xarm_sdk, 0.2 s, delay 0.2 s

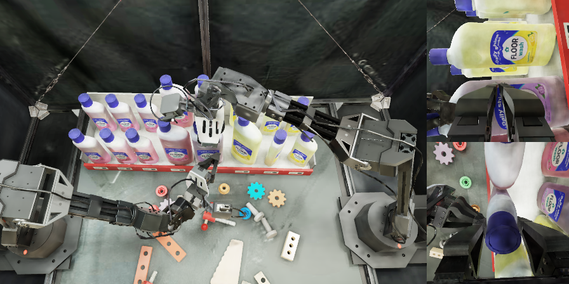R 214 1 194, 0 16 -99, 100 -4 0, 43. L 175 -23 142, 81 -58 -13, -11 7 -99, 0. Camera -140 -20 875, 44 1 -90, -1 -100 -2
right.set_servo_cartesian([214.3, 1.5, 193.7, -179.8, -9.4, 87.7])
right.set_gripper_position(673)
left.set_servo_cartesian([175.4, -23.2, 142.4, -97.7, -0.5, -125.5])
left.set_gripper_position(0)

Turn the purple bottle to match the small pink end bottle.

right.set_servo_cartesian([214.4, 1.4, 193.7, -179.8, -9.4, 87.7])
right.set_gripper_position(0)
left.set_servo_cartesian([170.8, -23.4, 136.6, -98.0, 0.6, -126.1])
